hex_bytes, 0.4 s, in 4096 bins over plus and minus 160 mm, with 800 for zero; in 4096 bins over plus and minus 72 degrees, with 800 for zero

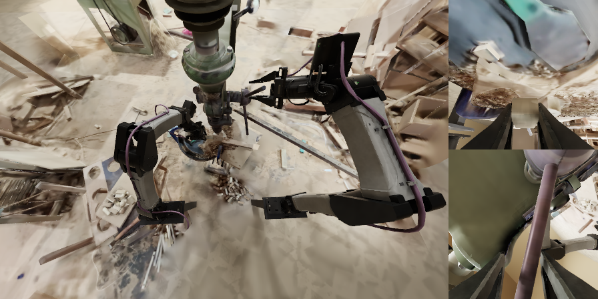R 90 295 307, -93 29 24, 8 76 -64, 36. L -113 676 334, 47 88 -5, 6 3 100, 23. Camera 713, 0 94 35, 100 0 0

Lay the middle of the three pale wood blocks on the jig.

8008008008008008009A37EA7F782680B802802FFF
